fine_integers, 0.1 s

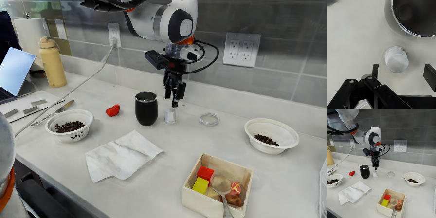R 587 97 87, -8 8 -99, 57 82 2, 70. Camera 21 -275 427, 71 51 -48, 58 -81 0
58681,9706,8731,-9038,-29034,-727,7040

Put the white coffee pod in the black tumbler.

59169,9580,8950,-9241,-28941,-452,7033
